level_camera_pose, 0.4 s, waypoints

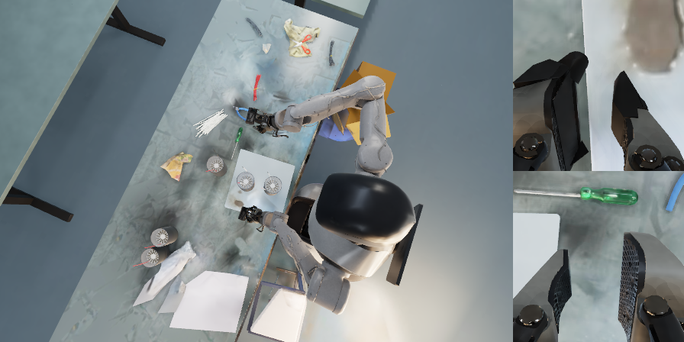R -16 1139 407, -66 74 15, 23 0 97, 26. L -81 1403 -7, -73 64 22, 32 4 95, 12. Camera 1424, -1 99 16, 100 1 0
R496785352434574515523500597026 L480851248427564522532504595012

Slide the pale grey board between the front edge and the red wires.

L483850255429566526535500594009
